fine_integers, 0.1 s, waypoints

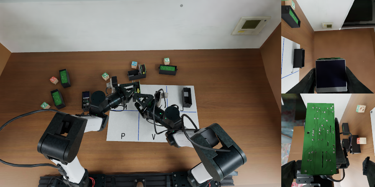R 326 3 176, 61 79 -1, -1 -1 -100, 93. L 388 9 188, 53 -85 1, -2 0 100, 35. Camera -6 -3 899, 45 -2 -89, -3 -100 0
32557,255,17607,-15219,5179,-5095,9329,38848,906,18774,15170,4224,4545,3509

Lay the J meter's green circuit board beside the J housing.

32879,667,17841,-15141,5181,-4924,9358,38063,810,18406,15191,4219,4203,2094
